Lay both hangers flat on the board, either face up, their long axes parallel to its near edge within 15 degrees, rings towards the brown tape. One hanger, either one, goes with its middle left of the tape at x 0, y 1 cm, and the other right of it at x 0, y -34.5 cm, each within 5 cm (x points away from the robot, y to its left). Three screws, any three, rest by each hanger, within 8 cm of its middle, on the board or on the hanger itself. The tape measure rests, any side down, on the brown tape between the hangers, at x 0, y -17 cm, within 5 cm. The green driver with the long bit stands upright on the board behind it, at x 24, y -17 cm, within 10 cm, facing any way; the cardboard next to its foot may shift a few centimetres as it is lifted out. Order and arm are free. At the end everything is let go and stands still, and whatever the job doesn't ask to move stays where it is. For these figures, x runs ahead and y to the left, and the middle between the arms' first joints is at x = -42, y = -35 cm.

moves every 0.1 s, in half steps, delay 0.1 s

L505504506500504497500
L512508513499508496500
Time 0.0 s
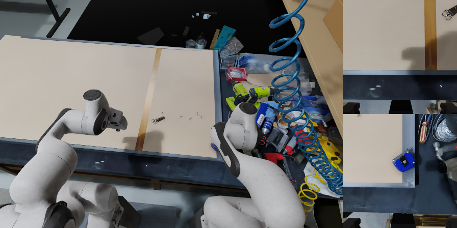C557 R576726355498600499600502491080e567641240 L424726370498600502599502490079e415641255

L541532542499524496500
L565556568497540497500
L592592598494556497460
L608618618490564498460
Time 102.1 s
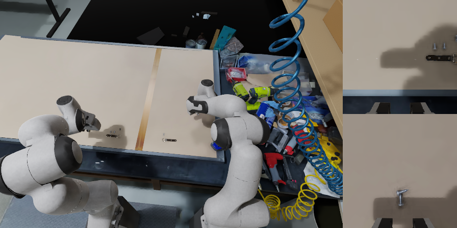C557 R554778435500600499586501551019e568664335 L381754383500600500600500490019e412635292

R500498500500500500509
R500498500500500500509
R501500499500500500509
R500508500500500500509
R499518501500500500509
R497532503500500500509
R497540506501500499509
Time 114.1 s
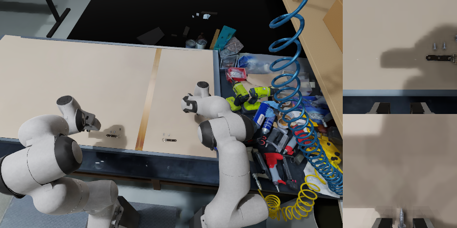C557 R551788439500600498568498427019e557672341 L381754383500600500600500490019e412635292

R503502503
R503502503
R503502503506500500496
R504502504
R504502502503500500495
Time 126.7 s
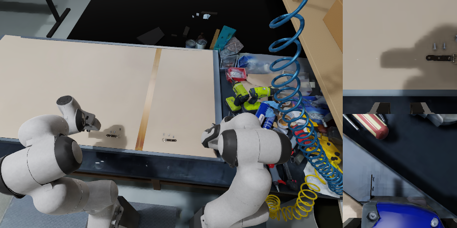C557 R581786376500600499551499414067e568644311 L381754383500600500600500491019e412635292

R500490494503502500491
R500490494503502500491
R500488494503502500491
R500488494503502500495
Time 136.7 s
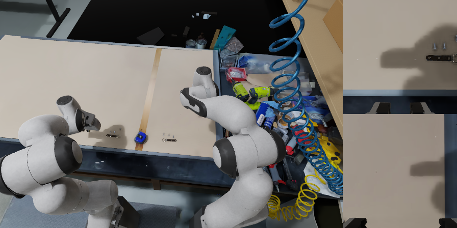C557 R553735422502600508600499499069e564642307 L381754383500600500600500491019e412635292

R672504555508472503509
R671506563508472503509
R669508570508470503509
R671510574508470503509
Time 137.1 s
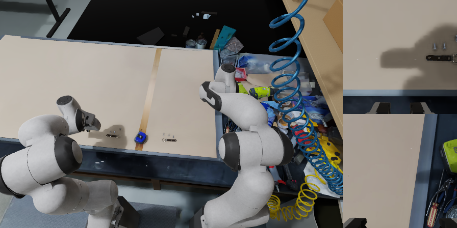C557 R578734428500599511599499510069e570644311 L381754383500600500600500491019e412635292

R673510577507472505509
R673510577507472505509
R675508576507472505509
R665506574505472506509
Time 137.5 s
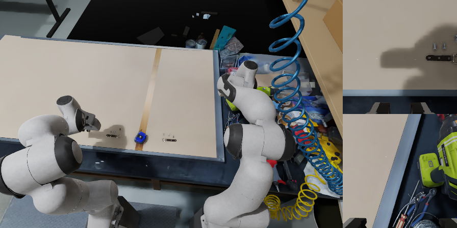C557 R605735438498599514597499523069e577650320 L381754383500600500600500491019e412635292

R657506571505474506509
R612504558504480504509
R574504546504484504509
R531504531504488504509
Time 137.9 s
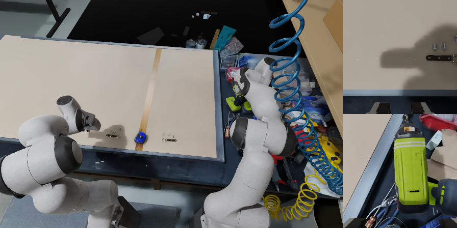C557 R626736445497599515595499532069e585658327 L381754383500600500600500491019e412635292

R505500520503492506509
R497496511503494506509
R498494504503496506509
R501496501503496506509
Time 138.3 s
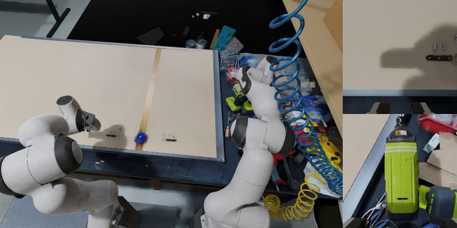C557 R626736448496599515594499534069e586660330 L381754383500600500600500491019e412635292

R503498500503496506509
R504498499501496504509
R504498499501498501509
R503500500501498501509
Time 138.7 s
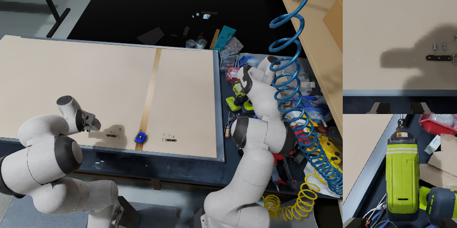C557 R627736447494599516594500535069e587661330 L381754383500600500600500491019e412635292

R499500501500500500509
R499500501500500500509
R499500501500500500509
R499500501500500500509
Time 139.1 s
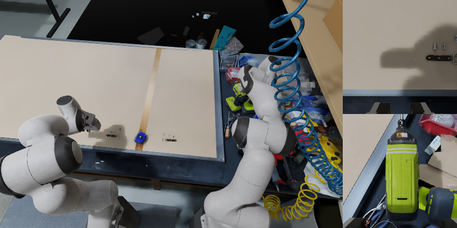C557 R627736448493599516594501535069e587661330 L381754383500600500600500491019e412635292

R500502500500500500509
R500502500500500500509
R495508510500500500509
R492514518500500500509
R486520538500498500509
R480524556500498500509
R478528568499498499509
R477532575500498497509
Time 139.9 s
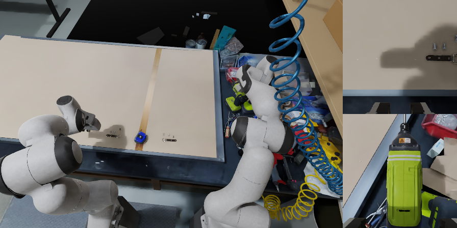C557 R624739454492598516592501538069e588666334 L381754383500600500600500491019e412635292

R480534567500498497509
R483536556500500497509
R491544538499502496509
R496548522499504496509
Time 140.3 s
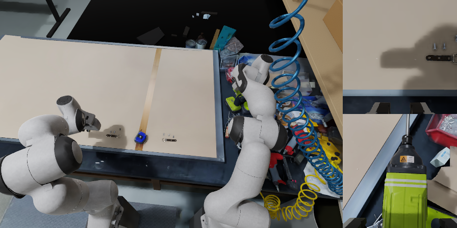C557 R622744461491598516591502540069e588673339 L381754383500600500600500491019e412635292

R498538513499506496509
R500534508500506497509
R500528508502506496509
R500524508503506494509
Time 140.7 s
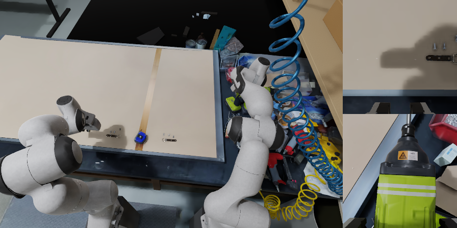C557 R621751461491599514591503540069e589677342 L381754383500600500600500491019e412635292

R498522510503506494509
R498522510504506496509
R498516507504506496509
R498512507504504496509
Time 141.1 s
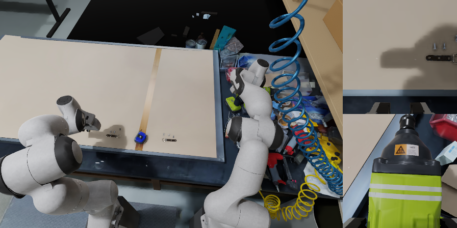C557 R622754461491599514592502540069e589678342 L381754383500600500600500491019e412635292

R497508506502504496509
R496504504502504496509
R497502506502504496509
R498498504502504496500
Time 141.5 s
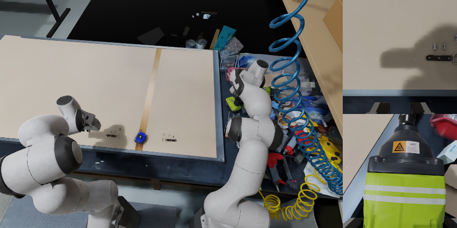C557 R622755461491599514592502540069e589679343 L381754383500600500600500491019e412635292

R497496503502504496500
R499496501502504496492
R499494499502504496492
R500494497502504496486
R502494496502504496495
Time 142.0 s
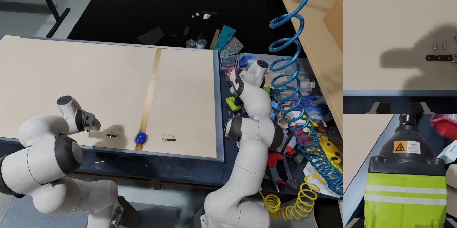C557 R622755461491599514592502540060e589679343 L381754383500600500600500491019e412635292

R502494496502504496460
R502492493502504496460
R502492493502504496460
R502492493502504496490
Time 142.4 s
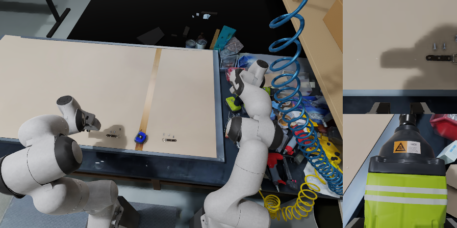C557 R622755461491599514592502540060e589679342 L381754383500600500600500491019e412635292

R502492493502504496490
R502492493502504496490
R502494493502504496490
R503494494502504496490
R503494494
R502494496
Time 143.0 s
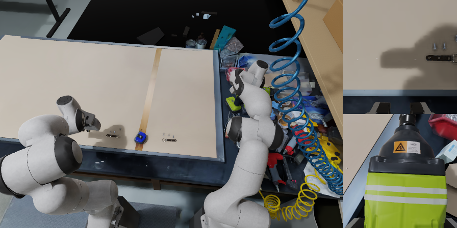C557 R622755461492598515592502538060e589678342 L381754383500600500600500491019e412635292

R502494496
R503486497
R503478497
R503442497
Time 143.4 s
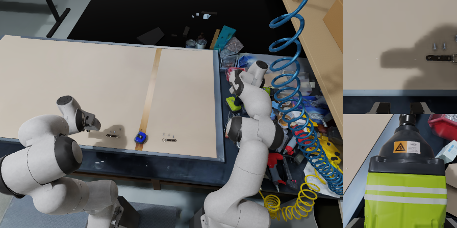C557 R621755461492598516592501538060e589677342 L381754383500600500600500491019e412635292

R503406497
R503364497
R504324499
R501338504
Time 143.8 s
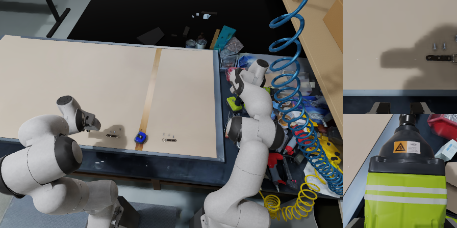C557 R622748459493599513592501538060e588675340 L381754383500600500600500491019e412635292

R498346510
R497360514
R496390517
R498412518
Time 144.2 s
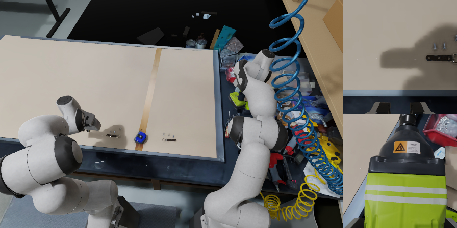C557 R622733459493599513593501538060e588671338 L381754383500600500600500491019e412635292

R498434518
R495446515
R481450512
R467450511
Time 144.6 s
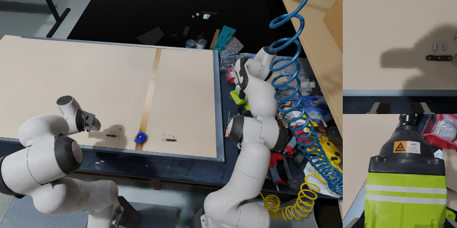C557 R622731459493599514593501538060e587670338 L381754383500600500600500491019e412635292

R437450508
R413450506
R422446503506498500490
R414444500507498499490
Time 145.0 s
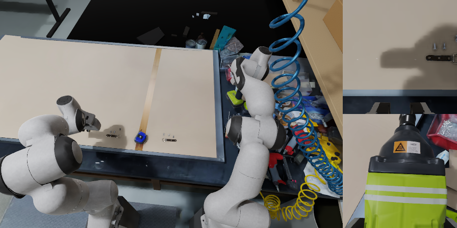C557 R613732459493599512593502538060e584669337 L381754383500600500600500491019e412635292

R414442497507498499490
R410442496507498499490
R403442494507496499490
R397444494507496499490
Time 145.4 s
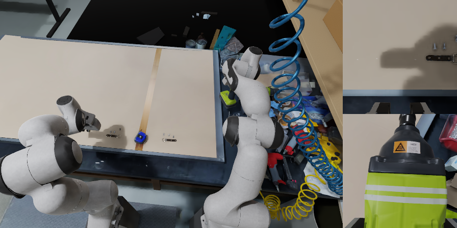C557 R601732458493599512592502538060e580664335 L381754383500600500600500491019e412635292

R395444495507498499490
R422444498507498499490
R424444499508498500490
R422444501508498500490
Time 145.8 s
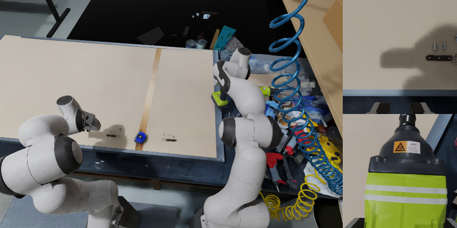C557 R586732456493599512592502539060e574660332 L381754383500600500600500491019e412635292

R414444500508498500490
R429444502507498499490
R422444503507498499490
R416442503507498499490
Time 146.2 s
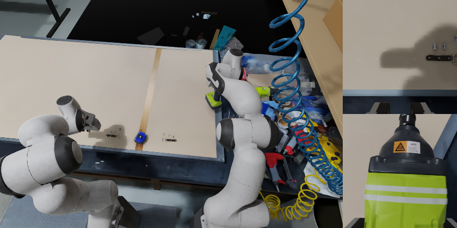C557 R576732454493599512592502539060e572658331 L381754383500600500600500491019e412635292

R408442506508498500490
R425442506508498500490
R420442505508498500490
R418442505508498500490
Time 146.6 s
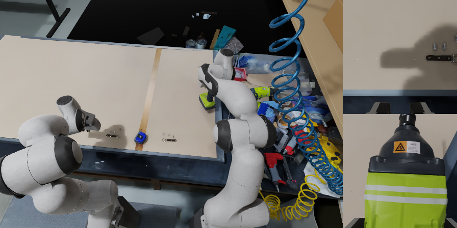C557 R565732453493599512592502540060e568657329 L381754383500600500600500491019e412635292

R409442504508498500490
R427442507508498500490
R422442506508498500490
R416442506508498500490
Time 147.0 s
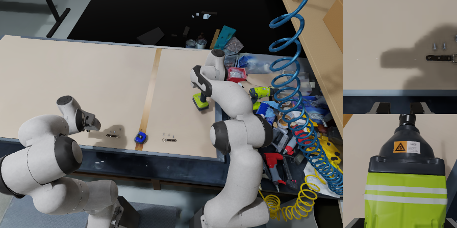C557 R552732452493599512592502540060e564657329 L381754383500600500600500490019e412635292

R408442506508498500490
R426442508508498500490
R420442508508498500490
R418442508508498500490
